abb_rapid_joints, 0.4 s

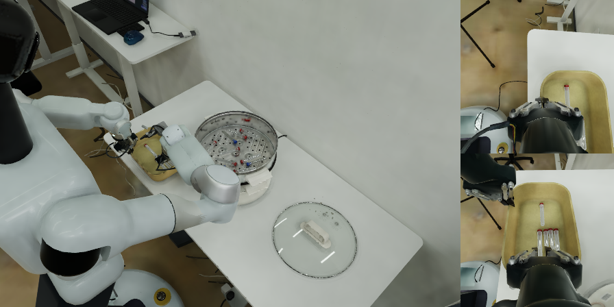R joints 3 85 -70 73 51 -40 -17, 409 230 39, 2 50 -87, 100 -5 -1, 18. L joints 54 -32 6 -115 -127 -43 -83, 336 350 48, 15 25 -96, 99 -2 15, 4. Camera 6 -626 1153, 43 49 -76, 75 -67 0
T_ROB_R: MoveAbsJ [2.6,84.6,-70.1,72.9,51.0,-40.4,-17.4], vmax, fine, tool0;
T_ROB_R: g_MoveTo 17.6;
T_ROB_L: MoveAbsJ [53.9,-31.8,6.0,-114.6,-127.3,-42.8,-83.0], vmax, fine, tool0;
T_ROB_L: g_MoveTo 3.7;

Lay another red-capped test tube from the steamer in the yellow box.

T_ROB_R: MoveAbsJ [7.8,76.3,-68.1,88.0,90.6,-41.3,14.4], vmax, fine, tool0;
T_ROB_L: g_MoveTo 0.0;
